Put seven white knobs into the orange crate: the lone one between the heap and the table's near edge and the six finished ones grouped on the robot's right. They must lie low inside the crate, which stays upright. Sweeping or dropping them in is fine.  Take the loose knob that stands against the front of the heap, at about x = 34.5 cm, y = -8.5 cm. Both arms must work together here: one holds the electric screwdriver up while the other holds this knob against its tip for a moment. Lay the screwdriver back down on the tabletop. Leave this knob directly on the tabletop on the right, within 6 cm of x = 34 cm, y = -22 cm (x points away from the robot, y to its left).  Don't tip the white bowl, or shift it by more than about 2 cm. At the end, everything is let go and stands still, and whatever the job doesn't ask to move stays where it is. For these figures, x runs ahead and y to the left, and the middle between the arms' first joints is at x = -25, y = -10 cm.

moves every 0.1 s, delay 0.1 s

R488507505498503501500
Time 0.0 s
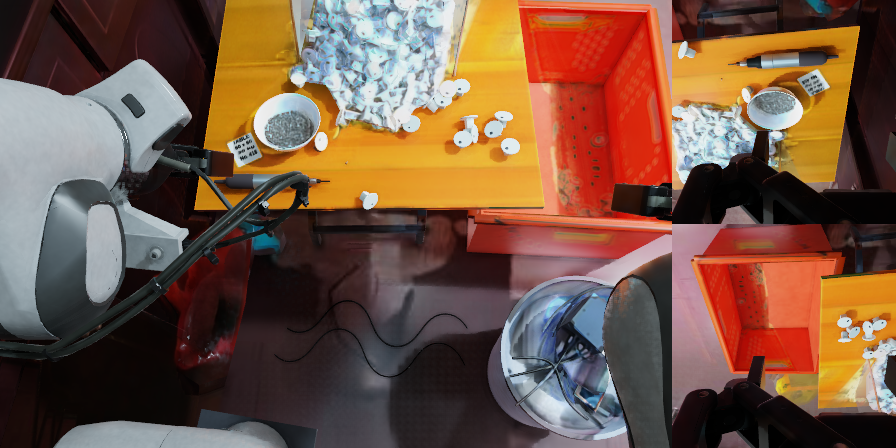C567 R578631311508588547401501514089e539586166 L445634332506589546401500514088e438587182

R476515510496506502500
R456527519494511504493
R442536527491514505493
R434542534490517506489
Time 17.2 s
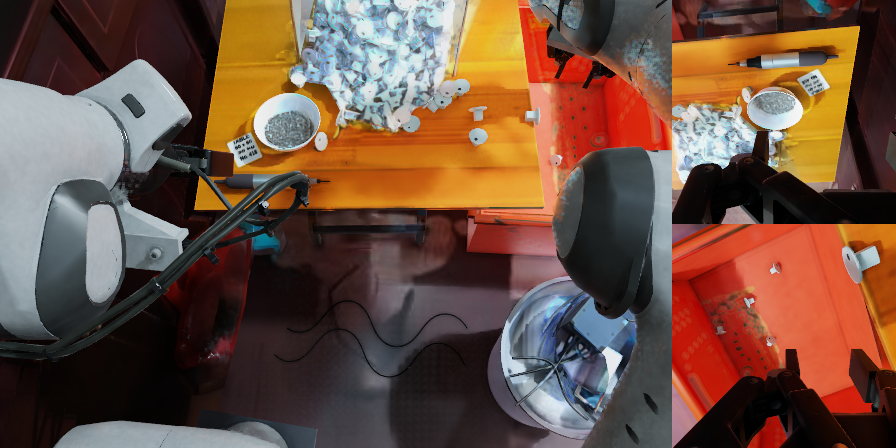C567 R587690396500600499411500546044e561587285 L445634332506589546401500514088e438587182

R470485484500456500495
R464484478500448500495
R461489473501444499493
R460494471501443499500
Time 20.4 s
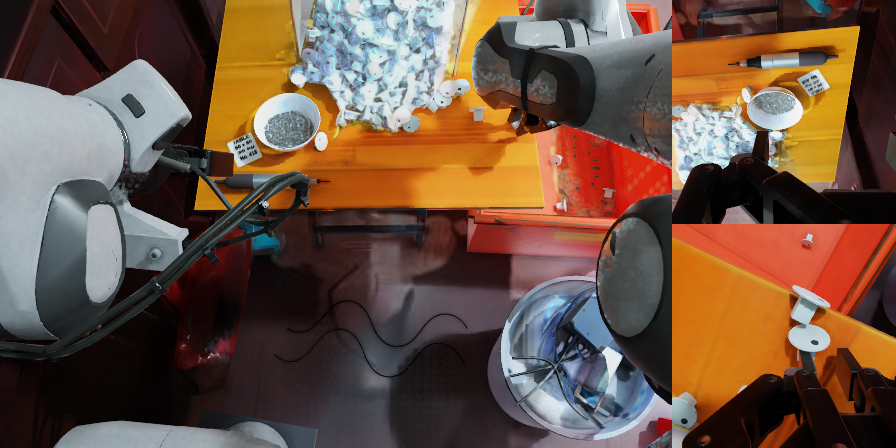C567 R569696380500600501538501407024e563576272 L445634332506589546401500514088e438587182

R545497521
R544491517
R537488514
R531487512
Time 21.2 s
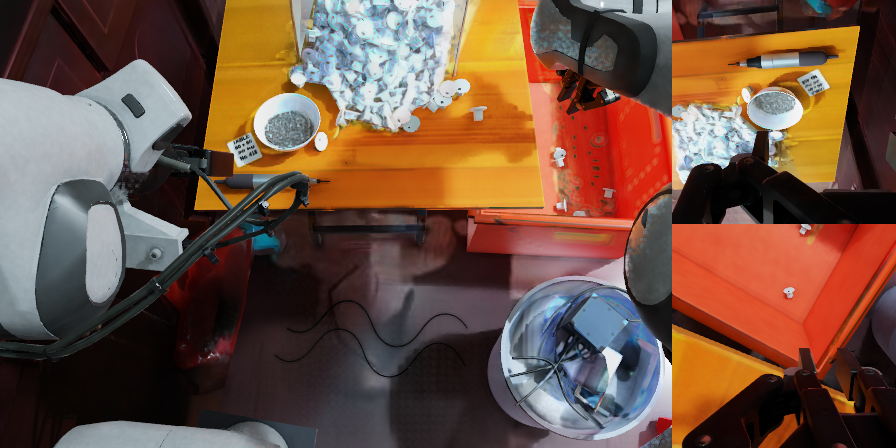C567 R584690384501600501538501408024e567578274 L445634332506589546401500514088e438587182

R505504506
R504504506
R504504506
R504504506
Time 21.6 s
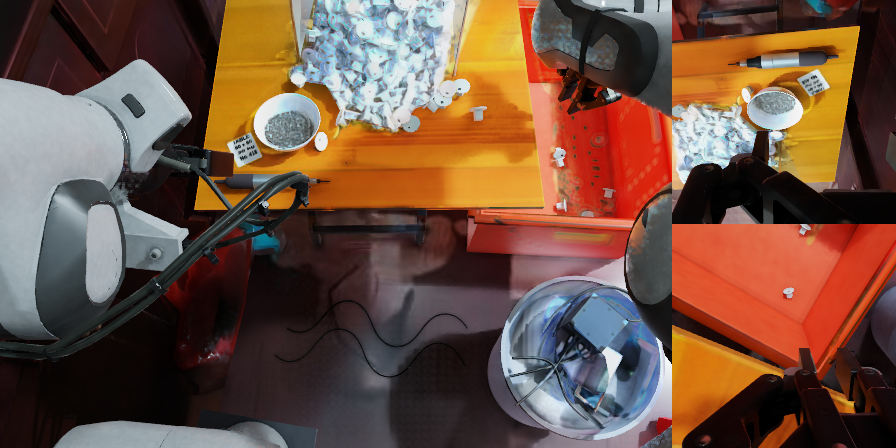C567 R584690384501600501538500408024e568579274 L445634332506589546401500514088e438587182

R504503507
R502502506
R499501504
R498500502
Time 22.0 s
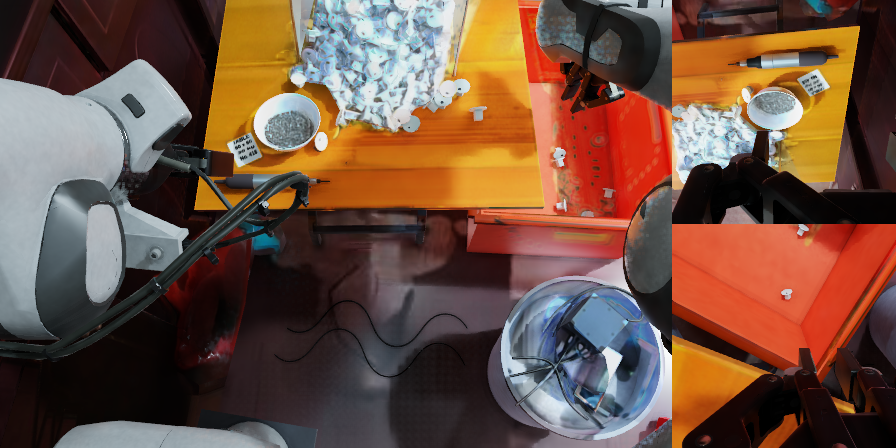C567 R586691386500600499538499407024e568580276 L445634332506589546401500514088e438587182

R497499500
R498498499
R499498498
R500499498
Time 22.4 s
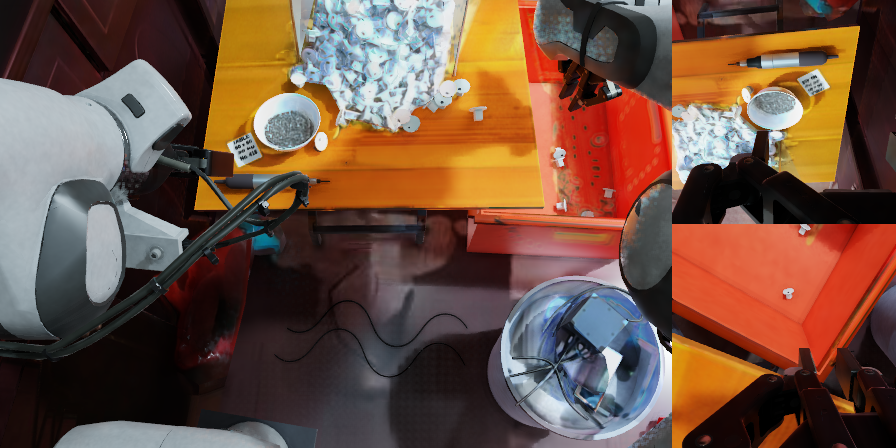C567 R585691386500600499538499407024e568581276 L445634332506589546401500514088e438587182

R500499498
R500499498
R500499498
R500499498
R500499498
R500499498
R500499498
R500499498
R500499498
R500499498
R500499498
R500500498
R500500498
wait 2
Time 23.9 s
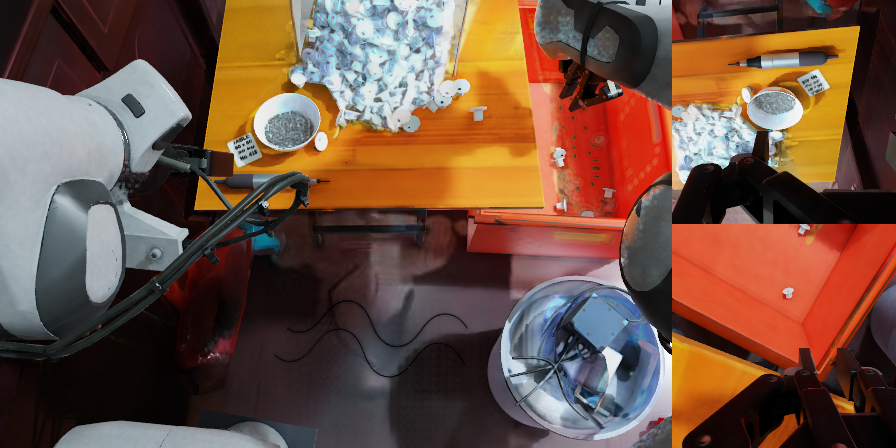C567 R585691386500600499538499407024e568580276 L445634332506589546401500514088e438587182

R489493499501501500500
R477485499
R455482498
R435482496500503499500
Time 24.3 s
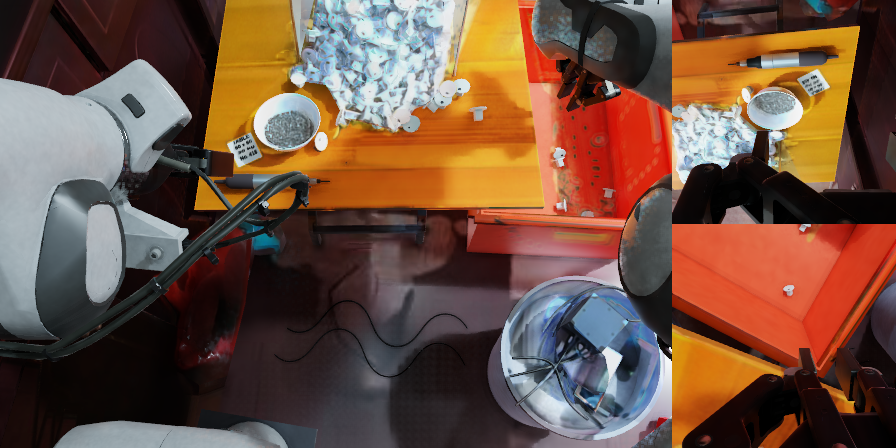C567 R581689386499600500538500408024e565579275 L445634332506589546401500514088e438587182

R421488494500504499500
R416494493500504499500
R418498492500504499500
R422501493500505499500
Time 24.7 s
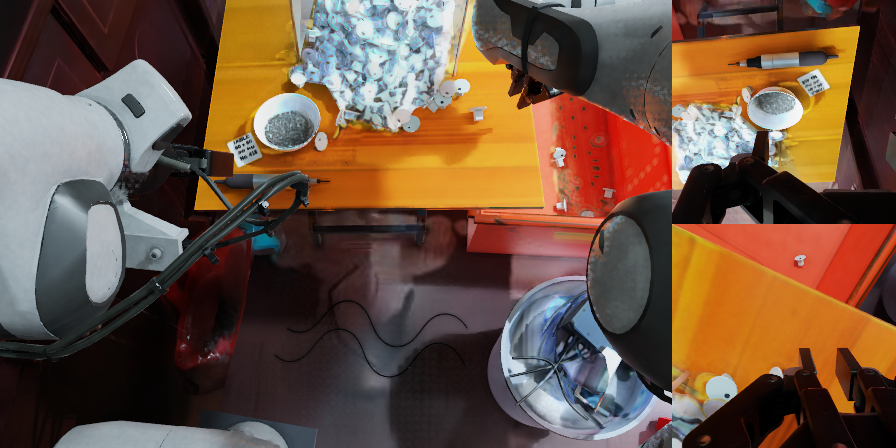C567 R553685383499600499537500407024e558576272 L445634332506589546401500514088e438587182

R437504496500505499500
R451507499501504499500
R475518502501504499500
R493529504502503498500
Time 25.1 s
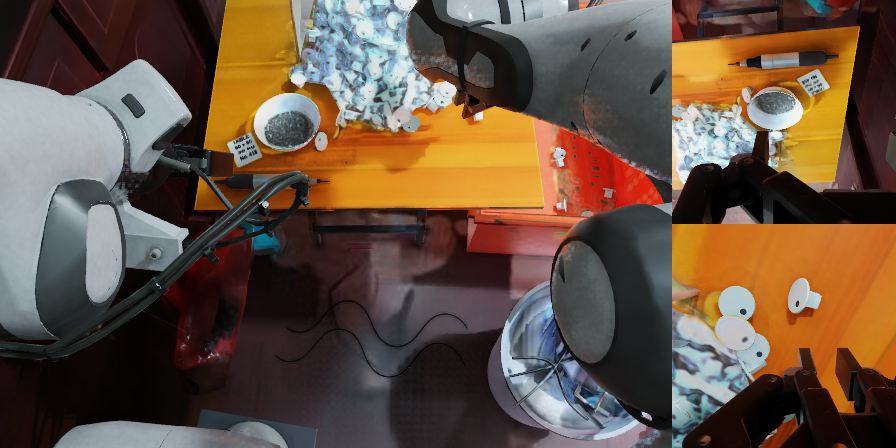C567 R537687380499600498536498407024e554575273 L445634332506589546401500514088e438587182

R503533508503503498500
R507534511503503498500
R507528512503502498500
R505521513503502498500
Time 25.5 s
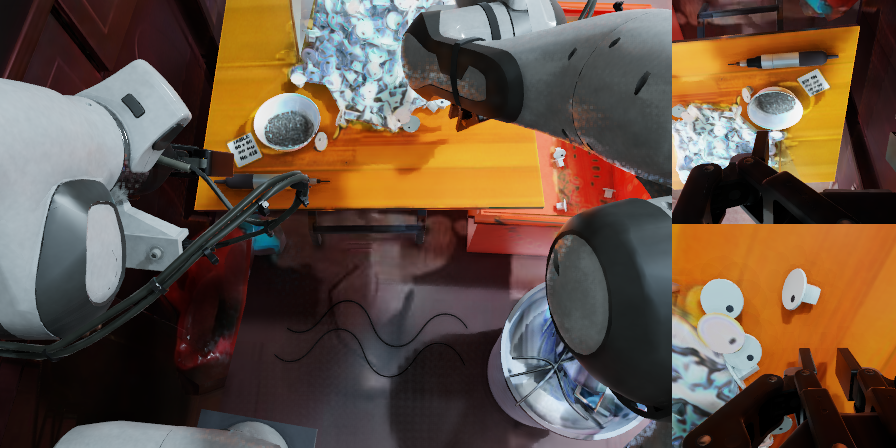C567 R539694379499600497535498406024e554576274 L445634332506589546401500514088e438587182

R516513517503502498500
R527509522503501498500
R539506526503501498500
R546506531503500498500
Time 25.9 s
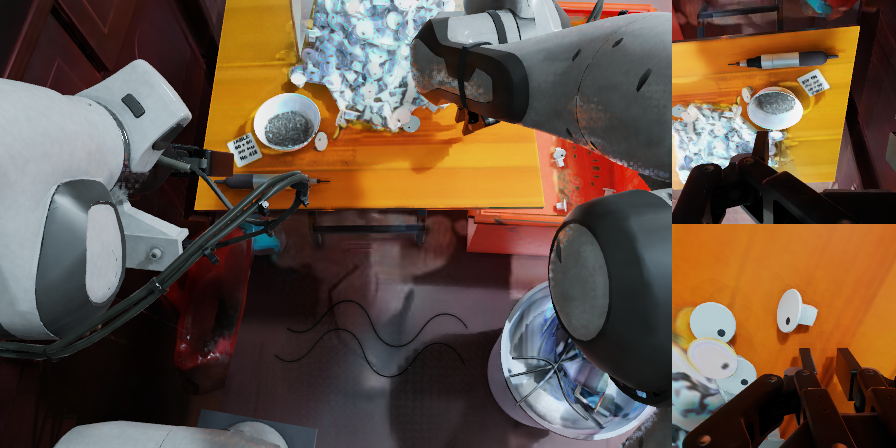C567 R546696381499600498533498405024e556578276 L445634332506589546401500514088e438587182

R548506533503500499500
R548507533
R547508532
R546508531
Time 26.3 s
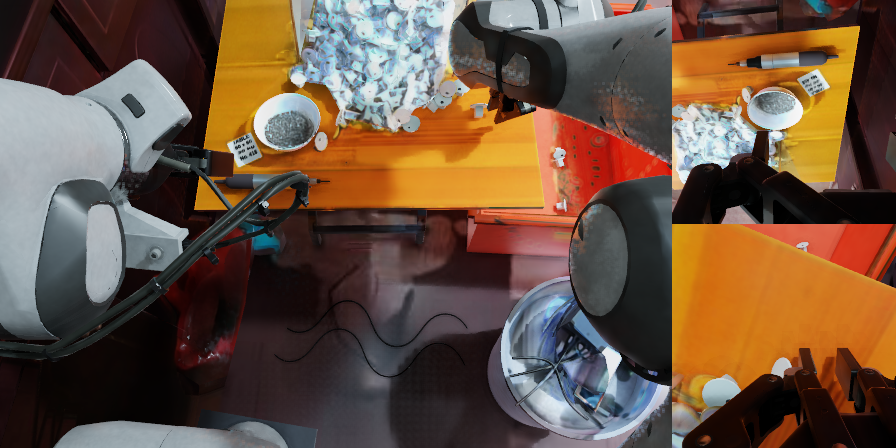C567 R561696387499600500532500405024e561580278 L445634332506589546401500514088e438587182

R546507530
R546507529
R546500526
R546494522
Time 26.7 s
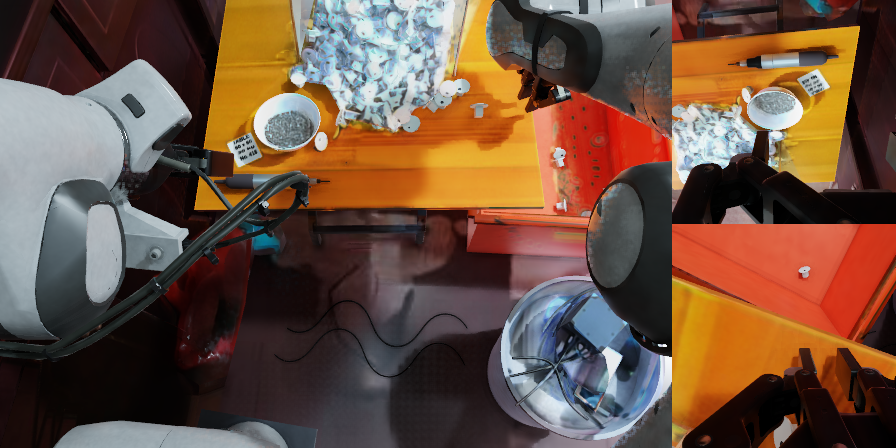C567 R573696391499600500532501405024e565583280 L445634332506589546401500514088e438587182

R540490518
R533489516
R523493514
R515497513
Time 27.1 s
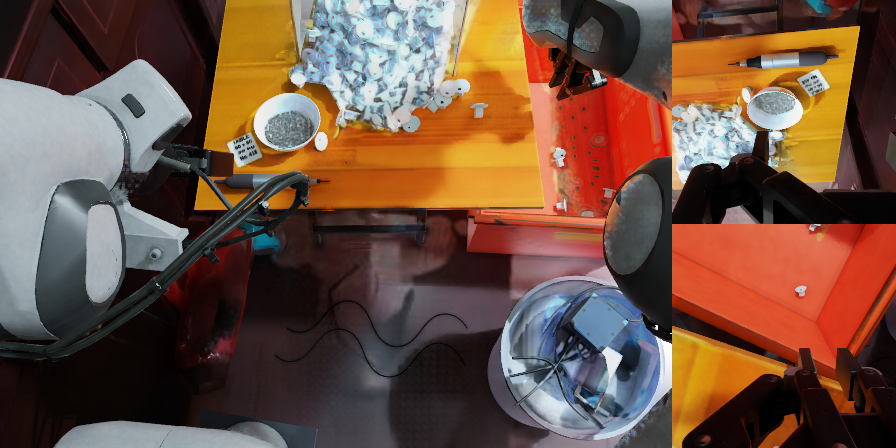C567 R584691393499600500532501405024e568584280 L445634332506589546401500514088e438587182

R508502512
R505505511
R504506511
R503506510
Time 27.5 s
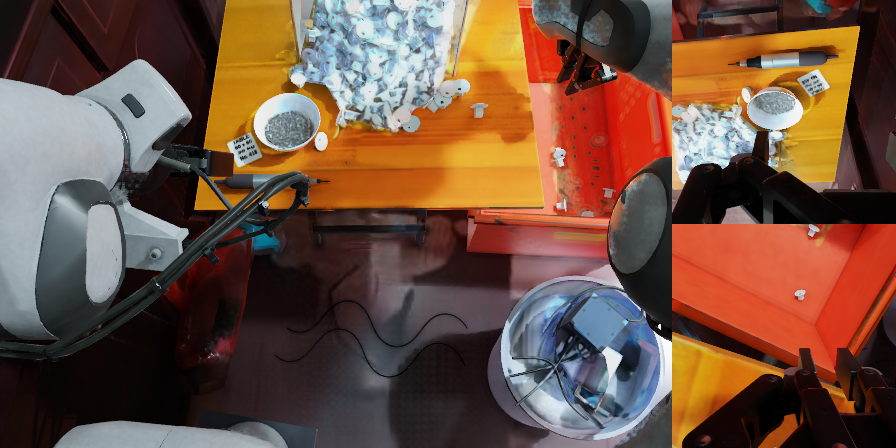C567 R585690393499600500533500405024e568585281 L445634332506589546401500514088e438587182

R503505510
R502503508
R502501505
R500499503
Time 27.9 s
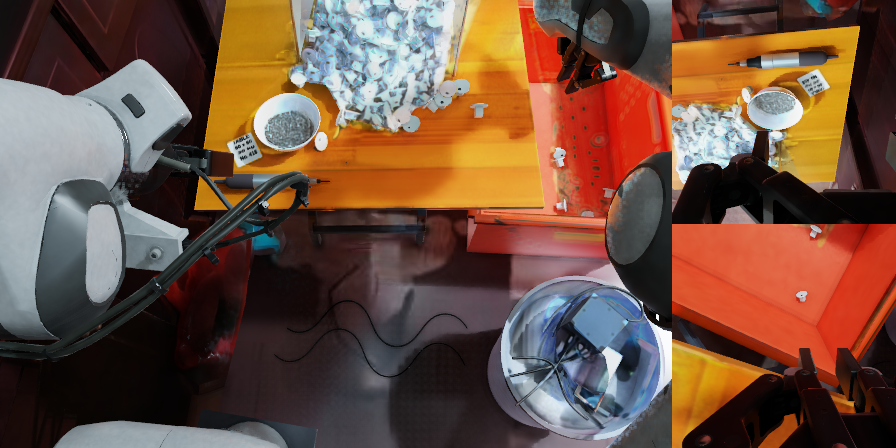C567 R586692396499600500533500405024e569587283 L445634332506589546401500514088e438587182

R499498500
R499498499
R499499498
R500499498
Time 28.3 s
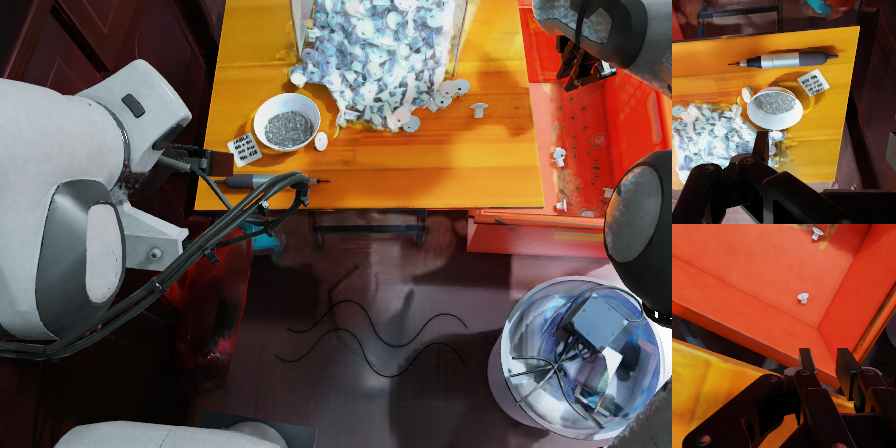C567 R586691396500600500533500406024e569587283 L445634332506589546401500514088e438587182

R500499498
R500499498
R500499498
R500499498
R500499498
R500499498
R500499498
R500499498
R500499498
R500499498
R500499498
R500500498
R500500498
hold
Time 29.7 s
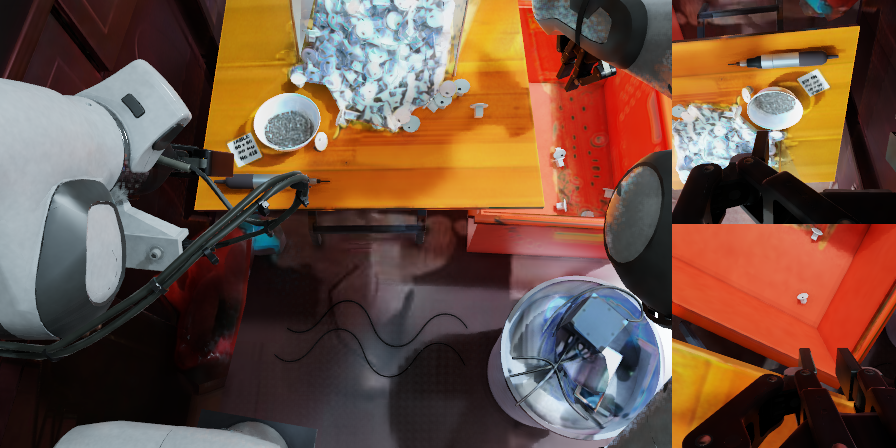C567 R586691396500600500533500406024e569587283 L445634332506589546401500514088e438587182

hold
hold
hold
hold
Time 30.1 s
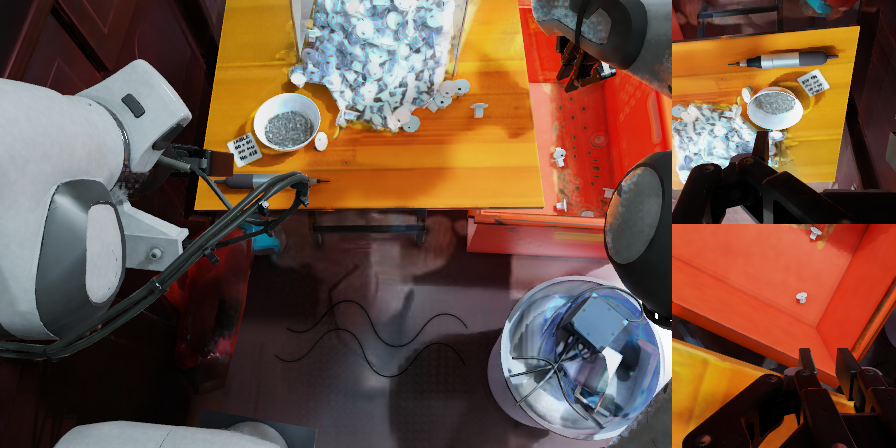C567 R586691395500600499532500405024e568586282 L445634332506589546401500514088e438587182

hold
R486496498500504500500
R472491495500508500500
R447487490500515499512
R428485486501519499512
R421489484501521500517
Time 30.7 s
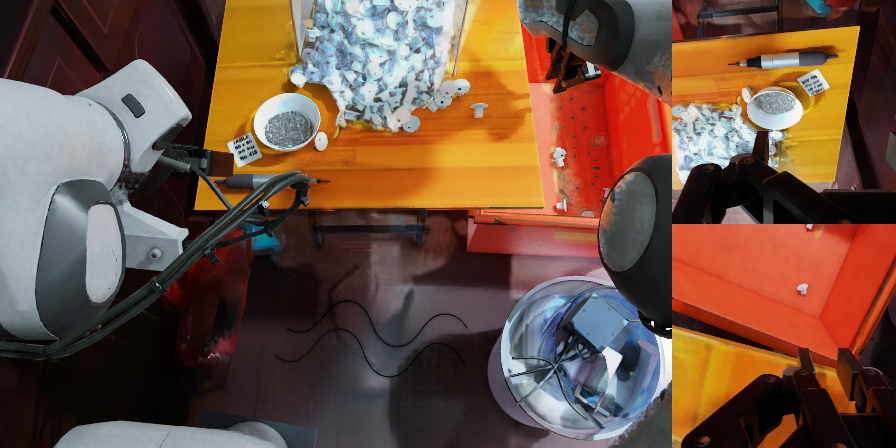C567 R571688393500600498518498402036e564583280 L445634332506589546401500514088e438587182

R422493483501521500508
R441498487502517501509
R458501492502513501500
R476502497503509502500
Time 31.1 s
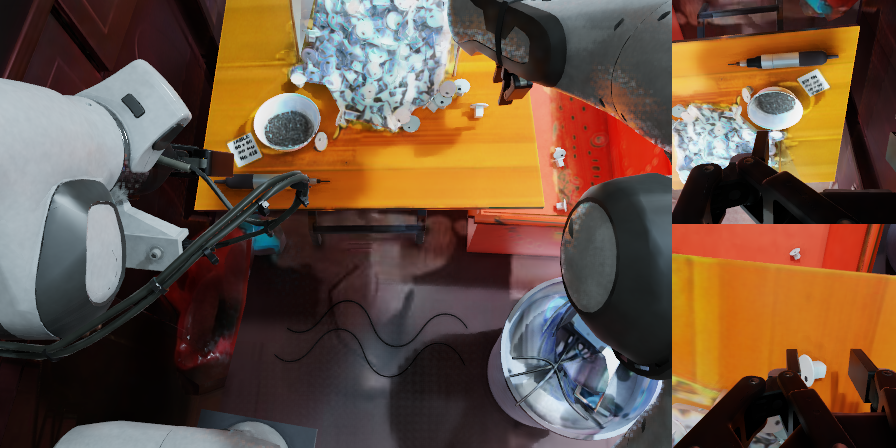C567 R553687388502600497502497400045e557579277 L445634332506589546401500514088e438587182

R486502501503507502500
R492501503503504502500
R494500504502503502500
R494500505502502502500
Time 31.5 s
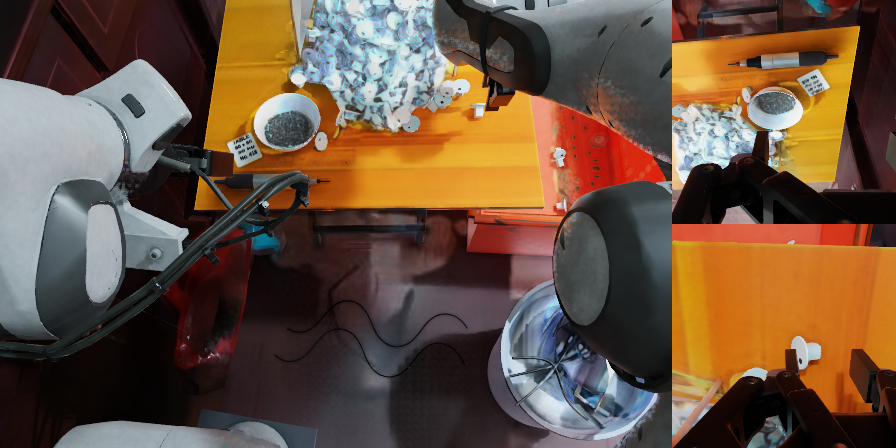C567 R551687387502600498498498400045e556578276 L445634332506589546401500514088e438587182

R494500506502501502500
R494500506502501502500
R494500506502500502500
R495500505502500502500
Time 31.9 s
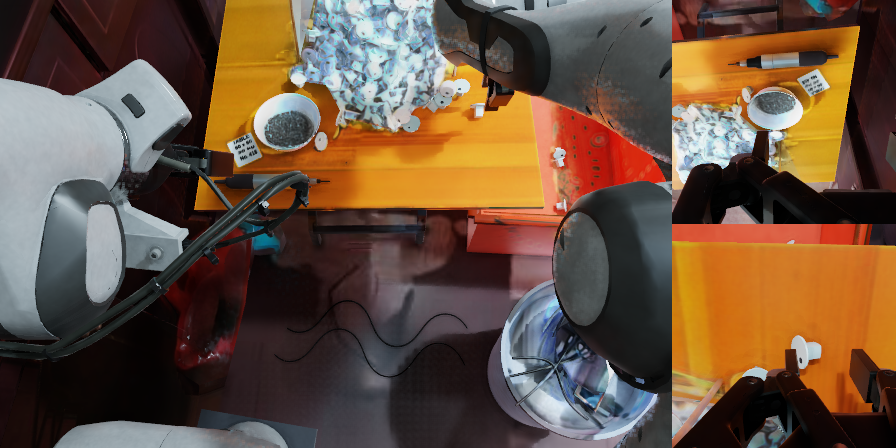C567 R551687388502600498498498400045e556578276 L445634332506589546401500514088e438587182

R497500504
R499501502
hold
hold
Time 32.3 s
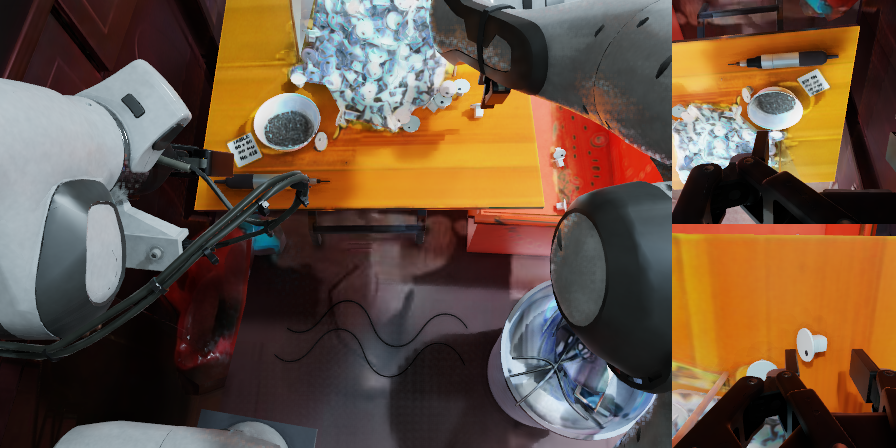C567 R550687388501600500497500400045e556578276 L445634332506589546401500514088e438587182

R501512500500501500500
R500524500500503500500
R500531500
R499535501
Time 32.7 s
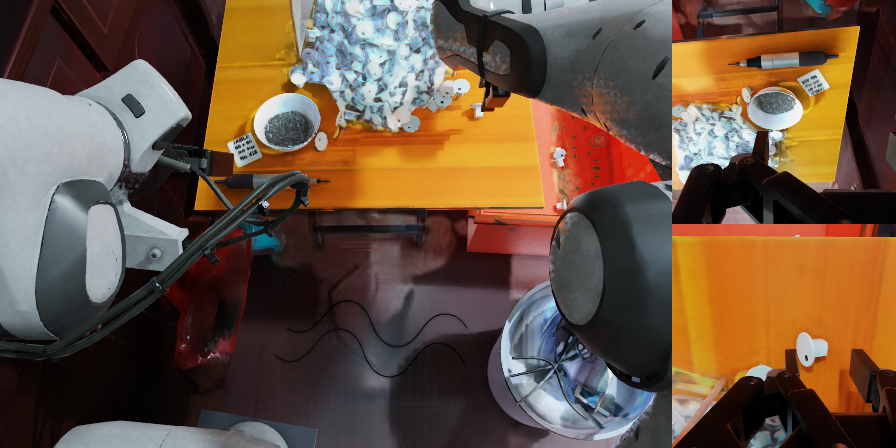C567 R550691388501600500496500400045e556579277 L445634332506589546401500514088e438587182

R499529503
R499522504
R499512504
R500506504
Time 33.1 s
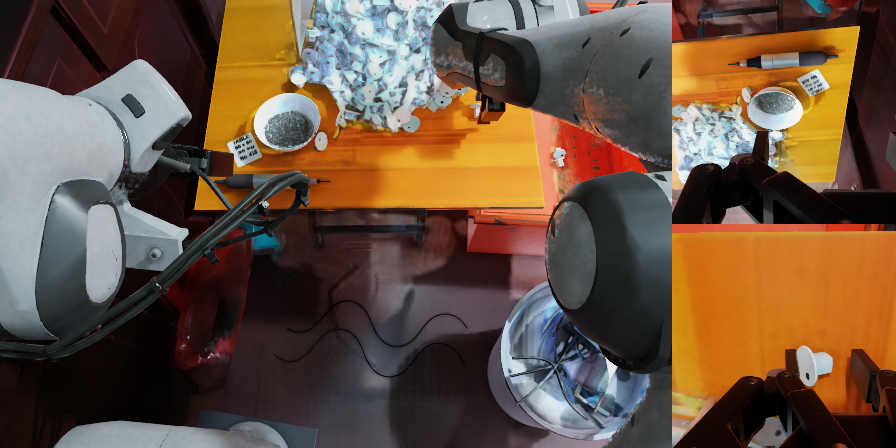C567 R550698387500600500495500400045e556581279 L445634332506589546401500514088e438587182

R500503504
R500503504
R500503503
R500503503
R500503503500501499460
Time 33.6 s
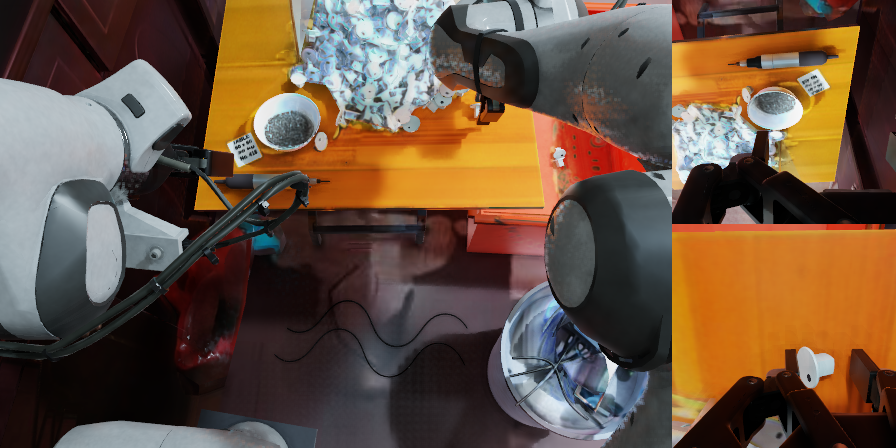C567 R550698388500600500494500400045e556581280 L445634332506589546401500514088e438587182

R501503504500500499460
R501502504500500499460
R502501504500500499467
R501500503500500500477
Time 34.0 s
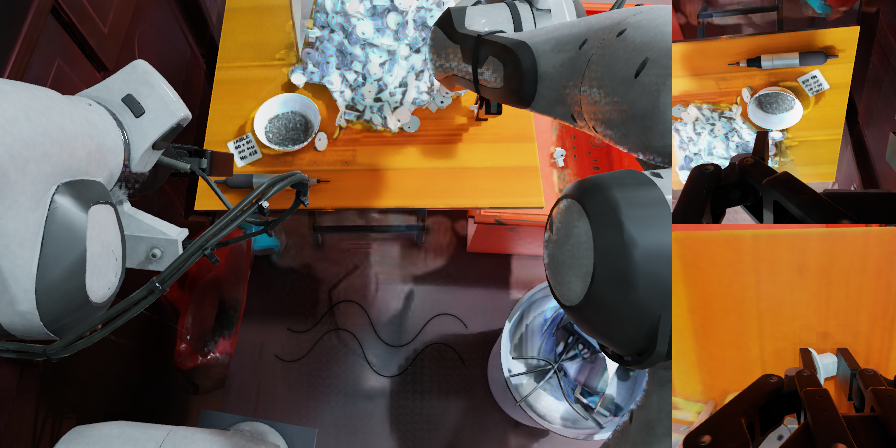C567 R550699388500600500494500400023e556581280 L445634332506589546401500514088e438587182

R501500502500499500478
R500500501500499500478
hold
hold
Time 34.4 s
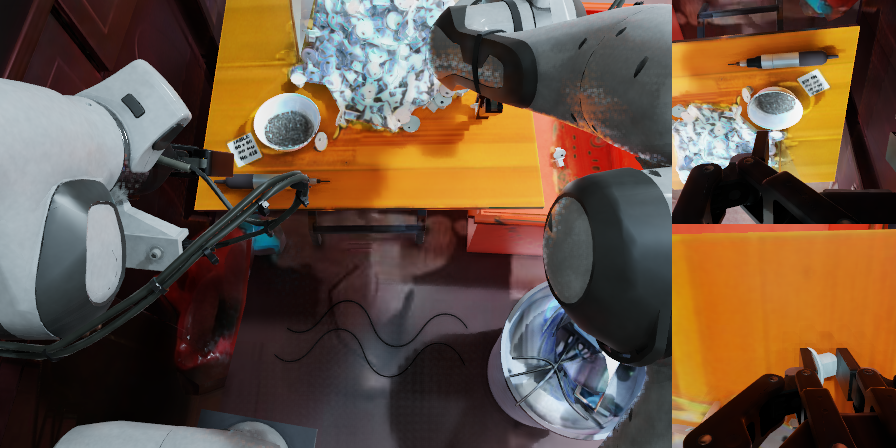C567 R550698389500600500494500400023e556582280 L445634332506589546401500514088e438587182

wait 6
R501487499
R502473499
R513468496
R523465492
R546475485
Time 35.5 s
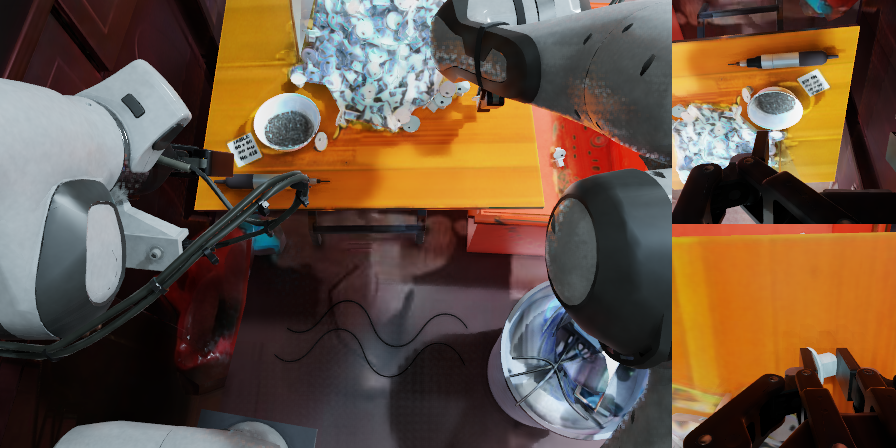C567 R554692390501600501494501400023e558581279 L445634332506589546401500514088e438587182

R563485480
R573494477
R575500475
R557500477
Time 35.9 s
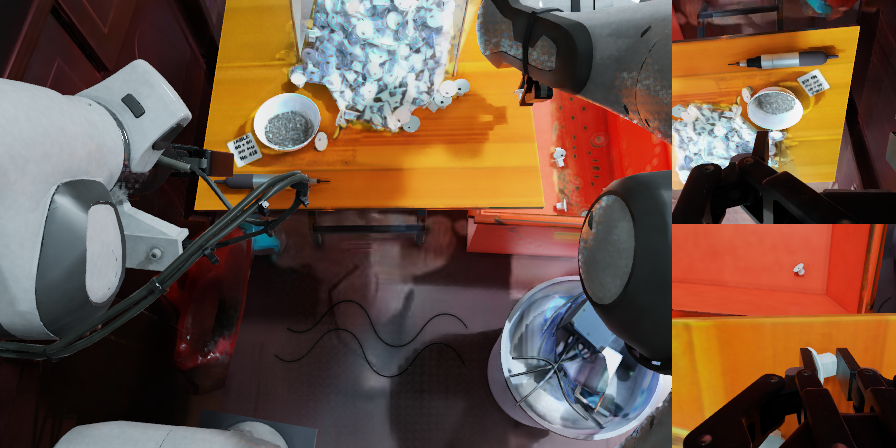C567 R577692387502600500494501400023e563580277 L445634332506589546401500514088e438587182

R538498481
R518497486
R506496489
R500496491500500502526
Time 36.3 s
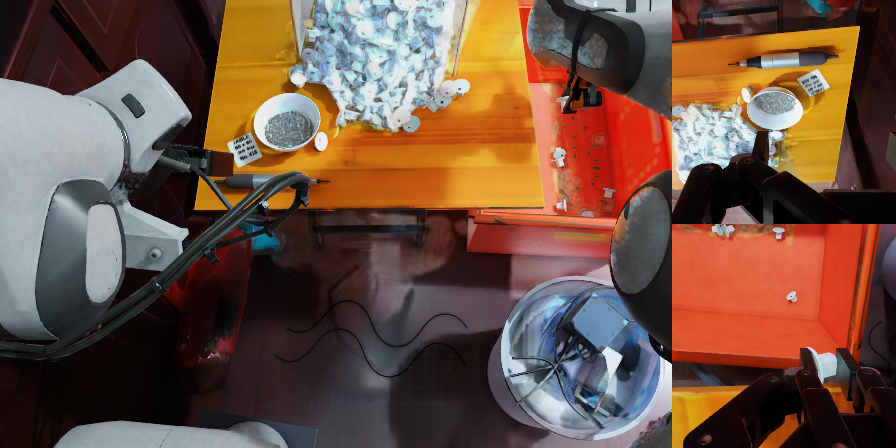C567 R585692385502600500494500400023e566580276 L445634332506589546401500514088e438587182

R497496491500500502526
R497495491500500502526
R497495491500500502517
R497495492500500502508
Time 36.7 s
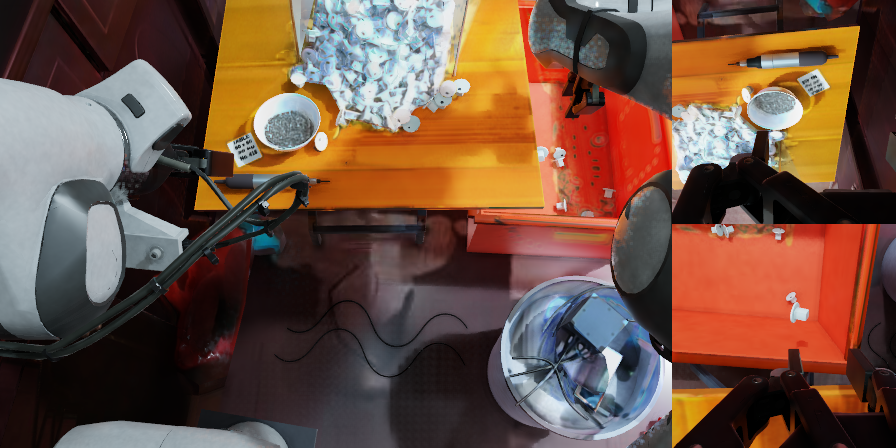C567 R585692385502600500495500400049e566580276 L445634332506589546401500514088e438587182

R497495492
R498495492
R498495493
R498496495
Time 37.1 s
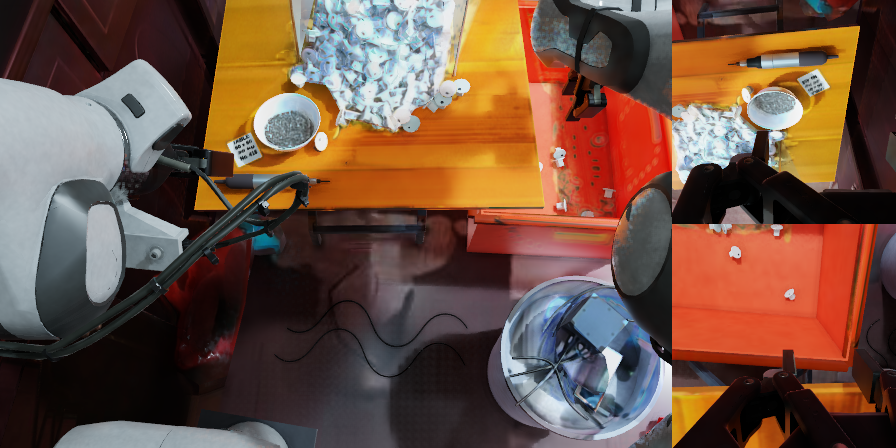C567 R585691383500600500494500400049e566579275 L445634332506589546401500514088e438587182

R498498497
hold
hold
R501502502
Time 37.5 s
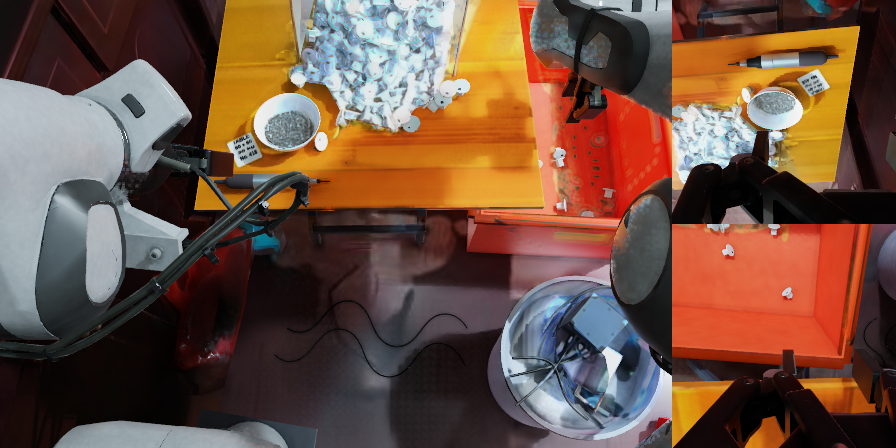C567 R584691382500600500495500400049e565578274 L445634332506589546401500514088e438587182

R501501502
R501501503
R501501503
R501501503
R501501503
R501501503
R501501503
R501501503
R501501503
R501501503
R500501503
R500501502
R500501502
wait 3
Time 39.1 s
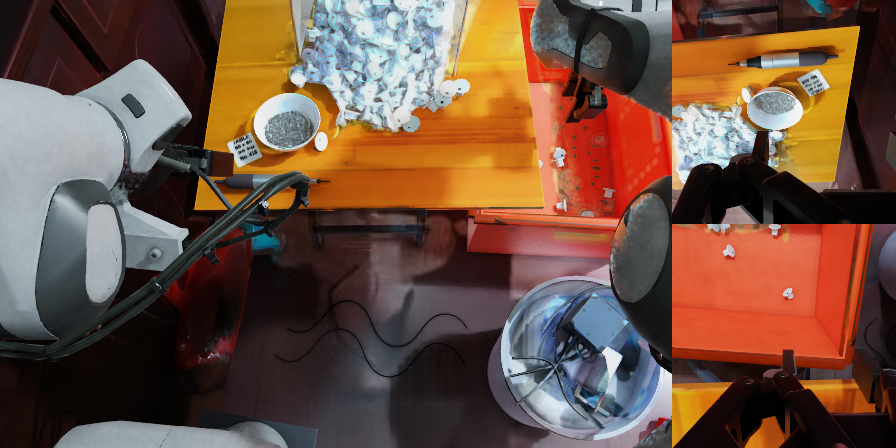C567 R585691383500600500494500400049e565578274 L445634332506589546401500514088e437587182

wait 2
R488496496501504500500 L501512508498510503495
R476492492502507501500 L502525516495520506495
R455487486504513501500 L503539526492532509489
R437481478505518500500 L504549535491539510493
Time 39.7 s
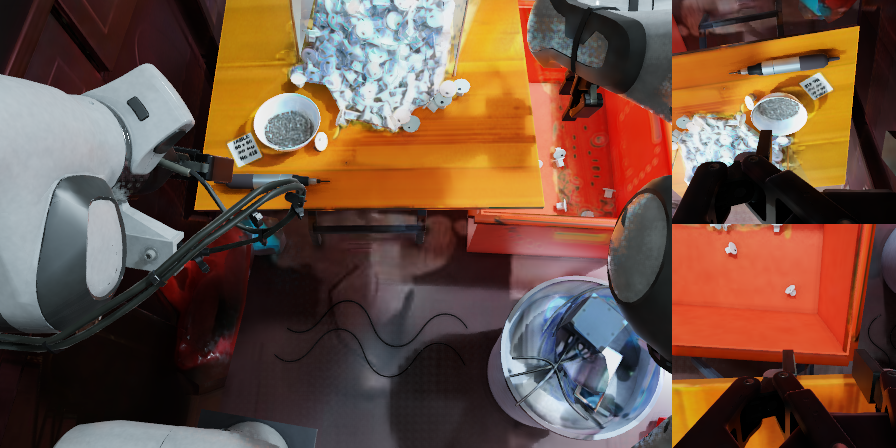C567 R578690384499600502488502401049e562576272 L445641334510591541406495533080e434582189

R425479474506522500500 L504553540489542511488
R419480473506524500500 L503554543489544513493
R419485476506524500500 L502554545489544514489
R421492480507525500500 L501554546490545514494
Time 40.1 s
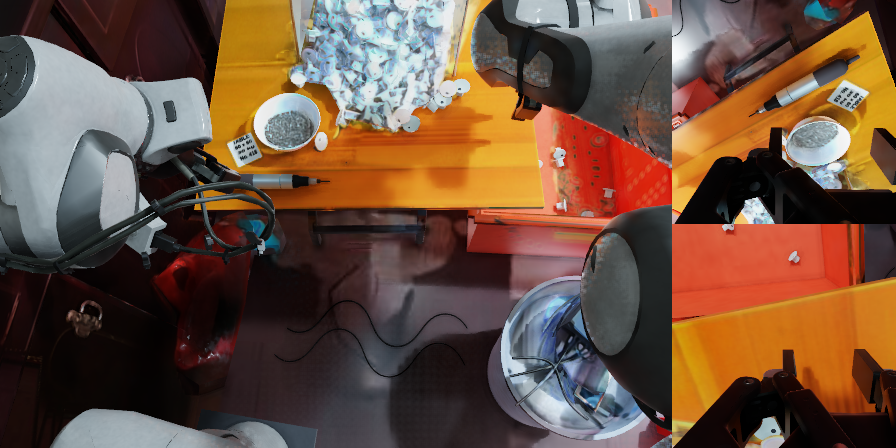C567 R556686382499600508470507405049e556573268 L447655341514595527426492566069e428572207

R424497484507525500500 L500555543490545515488
R427500487507524499500 L498556541490545515493
R437500489506522498500 L497558536490545515488
R445499491505520498500 L496559532490544515494
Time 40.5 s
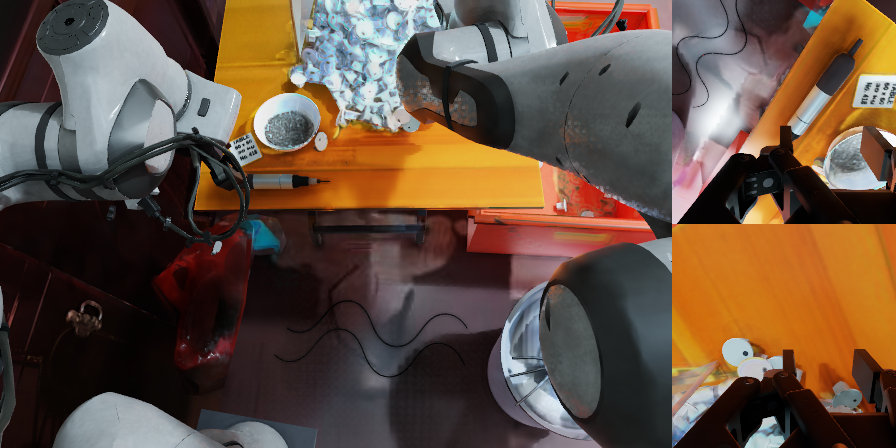C567 R531686381500599514449512415049e549571265 L448671350511599511463494593056e429563232

R462499492504515498500 L497551526492537512493
R475499494503512498500 L498542521494530509500
R488500495503509498500 L499528516496521506500
R495500496502506498500 L499518512498515503500
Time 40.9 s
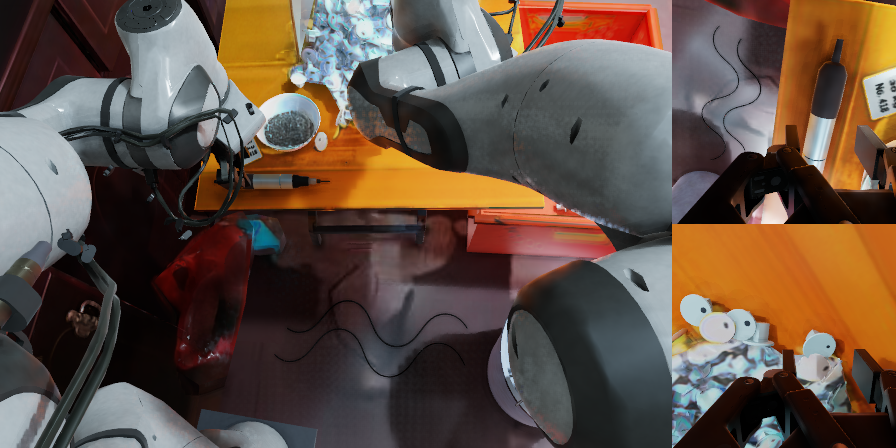C567 R519686380501599517439514422049e546571265 L447685355501600501496499600049e437561250

R500501496502504498500 L499508508499509501500
R502501496501503498500 L500503506500505499500
R503502496501503497500 L501500504500503498500
R503502495501502497500 L501500503500502498500
